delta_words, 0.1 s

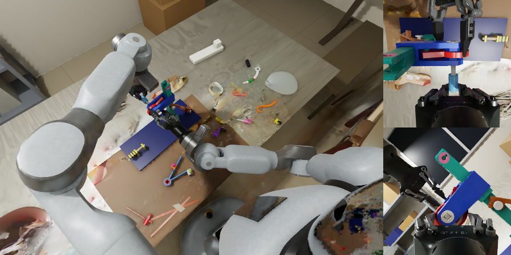R -150 717 430, -71 2 71, 48 75 46, 70. L -206 703 478, -13 98 17, -70 3 -71, 20. Camera 960, 0 90 44, 100 0 0

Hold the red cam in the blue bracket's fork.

R down 1 away 2 tipaway 0 close 41 L right 12 down 3 near 9 tipnear 1 cw 1 tipright 1 close 20
